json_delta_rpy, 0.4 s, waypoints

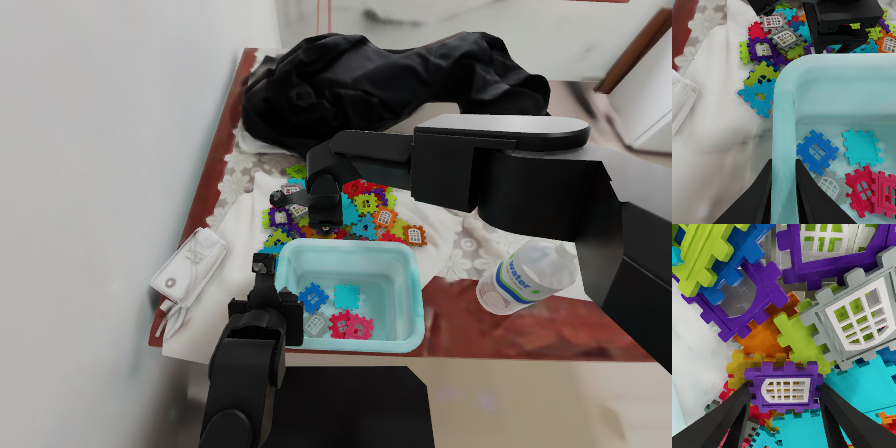R 549 42 35, -4 0 -100, 100 7 -4, 52. L 362 114 120, 70 -3 -71, -4 -100 0, 16. Base. Camera 216 25 609, 50 -1 -87, 0 -100 1

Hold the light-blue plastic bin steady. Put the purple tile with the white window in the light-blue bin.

{"right": {"position": {"x": -12.6, "y": -0.3, "z": 9.1}, "rotation": {"roll": -1.2, "pitch": 0.6, "yaw": 0.3}, "grip": 0.47}, "left": {"position": {"x": 0.2, "y": 0.0, "z": -0.1}, "grip": 0.11}, "base": {"forward": -0.3, "left": 0.0, "turn_left": 0.0}}
